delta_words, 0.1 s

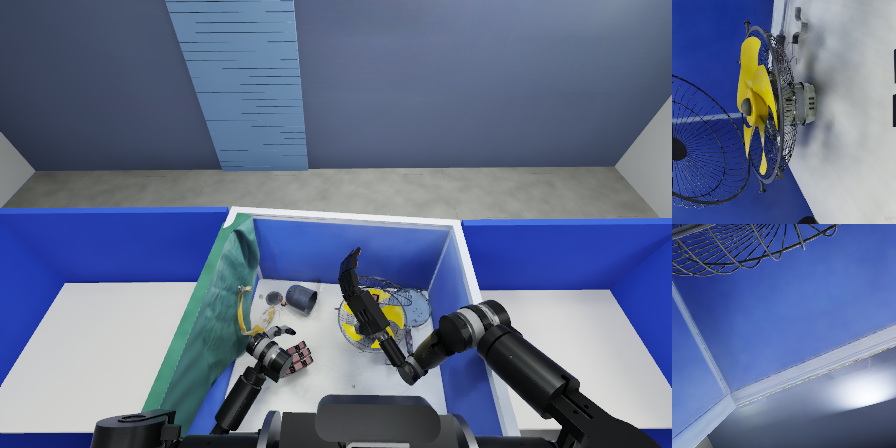R 133 1053 620, -33 52 79, 13 -80 58, 117, tips -37 83 169, 69 209 225, 64 236 200, 62 256 169. L -160 1271 518, -1 40 92, -61 -73 31, 82, tips -28 -95 160, -3 -182 188, -10 -205 163, -12 -221 133. Camera 1421, 0 75 66, 100 1 0

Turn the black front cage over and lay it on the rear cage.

R right 9 down 11 near 7 tipnear 1 cw 2 tipleft 3 close 1t500500500m500500500 L right 0 tipaway 0 close 1t500500500i500500500m500500500
